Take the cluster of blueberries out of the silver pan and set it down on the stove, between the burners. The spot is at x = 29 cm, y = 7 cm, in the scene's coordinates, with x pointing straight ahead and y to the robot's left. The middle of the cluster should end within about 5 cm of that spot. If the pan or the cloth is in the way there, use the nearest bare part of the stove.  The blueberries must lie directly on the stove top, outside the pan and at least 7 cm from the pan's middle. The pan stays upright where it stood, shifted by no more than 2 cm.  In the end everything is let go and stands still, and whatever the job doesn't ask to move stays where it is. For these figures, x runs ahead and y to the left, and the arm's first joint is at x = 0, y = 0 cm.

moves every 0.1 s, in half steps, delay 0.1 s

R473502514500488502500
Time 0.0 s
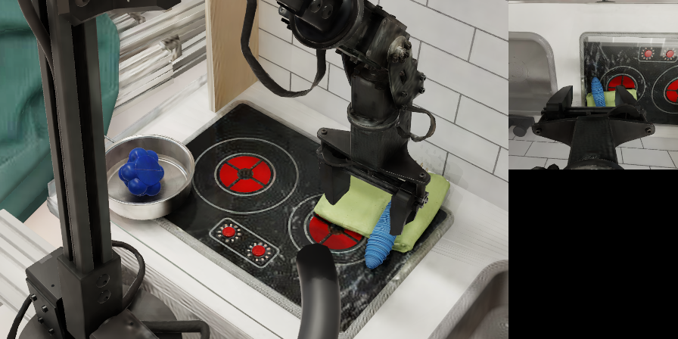C545 R523631370507600499422506563056

R440504531500476504500
R436504533500472502500
R433504538500470502500
R429506538500470504500
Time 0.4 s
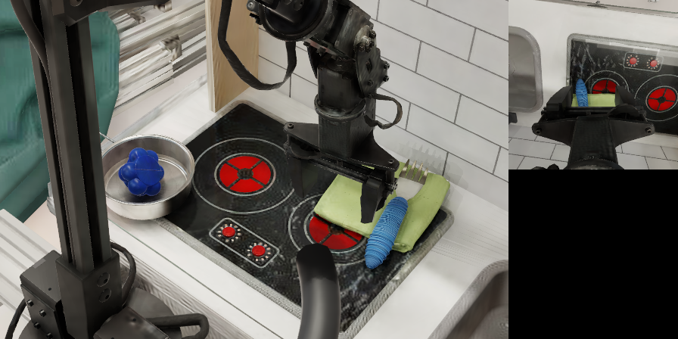C545 R516632374506600499415506552056

R433504536500472504500
R433504536500472502500
R427506536500470504500
R430506532500472504500
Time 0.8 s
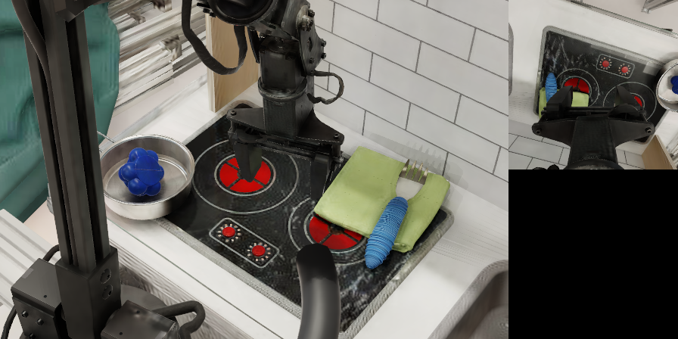C545 R504633380505600500407504536056

R430506532500472504500
R427506536500470504500
R432504532500472504500
R430508532500472504500
